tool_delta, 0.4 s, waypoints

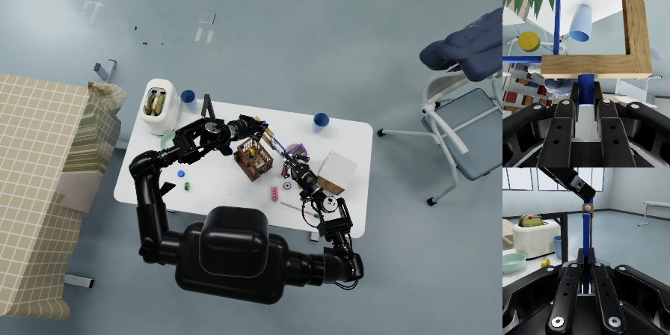R 123 1170 396, -63 -1 78, 78 -4 63, 7. L 40 1109 496, 72 56 41, -59 19 79, 16. Camera 1444, -1 96 28, 100 1 0

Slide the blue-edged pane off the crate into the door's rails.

R491502547500500500493 L500500500500500500487
